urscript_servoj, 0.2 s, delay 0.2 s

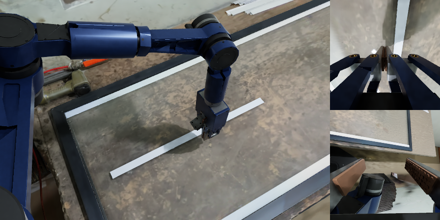R joints -82 78 148 -105 149 -37, 237 -501 324, 55 7 -83, 51 -81 28, 75. L joints 4 60 -85 87 -71 -9, 380 169 50, 0 0 -100, 85 53 0, 0. Camera 9 241 754, 54 7 -84, 7 -100 -4
servoj([-1.4330, 1.3654, 2.5865, -1.8333, 2.5969, -0.6373]) # right
rq_move(1) # right
servoj([0.0715, 1.0423, -1.4768, 1.5160, -1.2446, -0.1622]) # left
rq_move(254) # left

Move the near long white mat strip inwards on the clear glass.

servoj([-1.4764, 1.3549, 2.5785, -1.7972, 2.5579, -0.6118]) # right
servoj([-0.0213, 1.3213, -1.3664, 1.4889, -1.2803, -0.3372]) # left
rq_move(247) # left
